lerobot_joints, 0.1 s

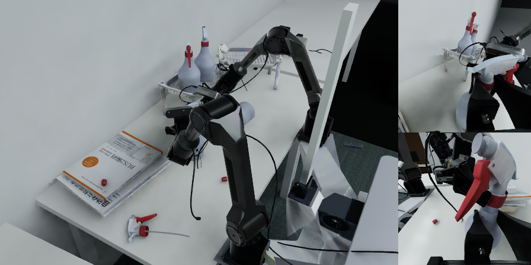R joints 15 121 -61 -86 -67 36, 341 1 120, 5 96 -28, 100 -5 -1, 35. L joints -18 109 -43 53 -64 -35, 341 12 163, 44 -89 -13, -87 -46 17, 30. Camera -174 795 834, 41 -67 -62, -85 -52 0
{"right_j1.pos": 15.0, "right_j2.pos": 121.5, "right_j3.pos": -61.2, "right_j4.pos": -86.1, "right_j5.pos": -67.1, "right_j6.pos": 36.1, "right_grip.pos": 36, "left_j1.pos": -18.1, "left_j2.pos": 109.0, "left_j3.pos": -42.8, "left_j4.pos": 52.7, "left_j5.pos": -64.5, "left_j6.pos": -34.5, "left_grip.pos": 31}

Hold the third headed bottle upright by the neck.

{"right_j1.pos": 15.0, "right_j2.pos": 121.5, "right_j3.pos": -61.2, "right_j4.pos": -86.1, "right_j5.pos": -67.1, "right_j6.pos": 36.1, "right_grip.pos": 0, "left_j1.pos": -18.8, "left_j2.pos": 108.9, "left_j3.pos": -42.9, "left_j4.pos": 53.6, "left_j5.pos": -61.3, "left_j6.pos": -30.1, "left_grip.pos": 24}
